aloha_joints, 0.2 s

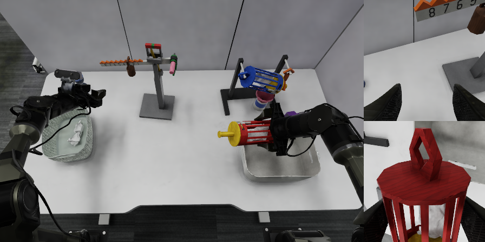R joints 0 80 -58 25 58 71, 301 -229 196, 29 36 -89, -94 -7 -34, 71. L joints 13 93 -63 -63 34 81, 447 289 212, 71 -34 -62, -39 -92 7, 52. Camera -1 11 857, 46 0 -89, -1 -100 0
[0.224, 1.630, -1.097, -1.091, 0.593, 1.413, 0.52, -0.006, 1.388, -1.018, 0.428, 1.004, 1.240, 0.71]

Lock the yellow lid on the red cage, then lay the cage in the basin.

[0.242, 1.704, -1.131, -1.128, 0.509, 1.420, 0.54, -0.076, 1.417, -1.026, 0.335, 1.073, 1.235, 0.31]
